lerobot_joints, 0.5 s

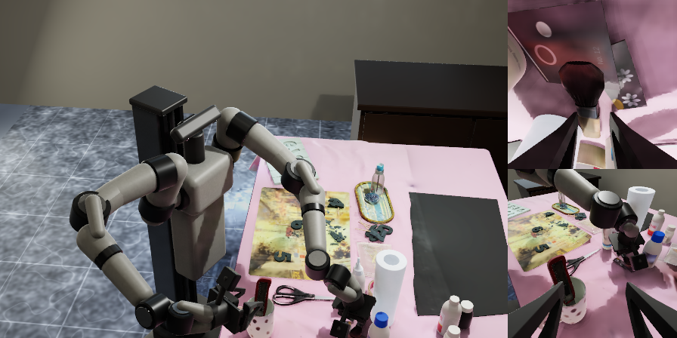R joints -70 92 -75 -96 77 -23 -80, 421 -270 234, 18 95 -27, 98 -19 1, 57. L joints -72 -6 -77 -56 -16 61 -77, 586 5 20, 11 30 -95, -99 -5 -14, 29. Torso joints 440. Base. Camera 1005 -1074 1285, -48 67 -56, 81 58 0
{"right_j1.pos": -69.7, "right_j2.pos": 92.0, "right_j3.pos": -75.5, "right_j4.pos": -96.3, "right_j5.pos": 76.9, "right_j6.pos": -22.6, "right_j7.pos": -79.5, "right_grip.pos": 64, "left_j1.pos": -72.4, "left_j2.pos": -5.9, "left_j3.pos": -76.9, "left_j4.pos": -55.9, "left_j5.pos": -16.5, "left_j6.pos": 60.8, "left_j7.pos": -77.5, "left_grip.pos": 33, "t1.pos": 440.0, "forward.pos": 0.0, "left.pos": 0.0, "turn_left.pos": 0.0}

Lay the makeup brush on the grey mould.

{"right_j1.pos": -69.7, "right_j2.pos": 92.0, "right_j3.pos": -75.5, "right_j4.pos": -96.3, "right_j5.pos": 76.9, "right_j6.pos": -22.6, "right_j7.pos": -79.5, "right_grip.pos": 64, "left_j1.pos": -71.6, "left_j2.pos": -5.8, "left_j3.pos": -76.7, "left_j4.pos": -55.4, "left_j5.pos": -16.7, "left_j6.pos": 60.3, "left_j7.pos": -76.8, "left_grip.pos": 34, "t1.pos": 440.0, "forward.pos": -0.1, "left.pos": 0.0, "turn_left.pos": 0.0}
